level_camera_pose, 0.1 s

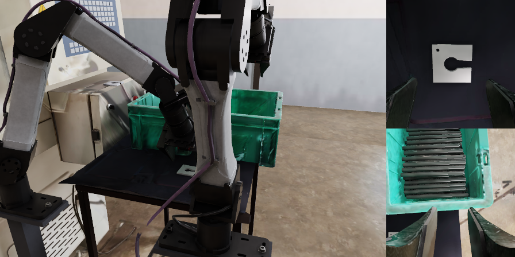R 161 143 767, 29 60 75, 93 0 -36, 32. L -22 374 720, 21 82 54, 94 -1 -35, 74. Camera 424, 0 37 93, 100 1 0
R540536442529560575593500464032 L494593430521582554594499465074

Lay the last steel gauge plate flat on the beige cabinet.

L492597429519583553594501465074
